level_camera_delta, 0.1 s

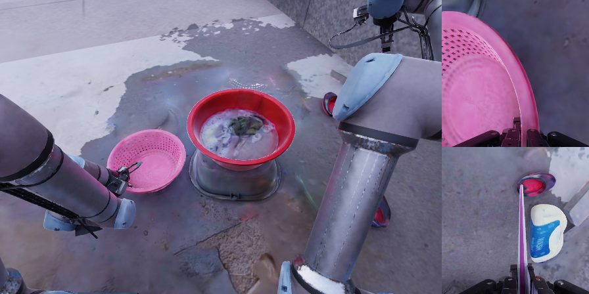R 576 421 783, 49 87 8, 27 -24 93, 14. L -364 794 440, 16 93 33, -39 37 -85, 5. Camera 883, 0 78 62, 100 1 0

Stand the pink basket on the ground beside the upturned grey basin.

R475495420498506502487 L500506499500500500495
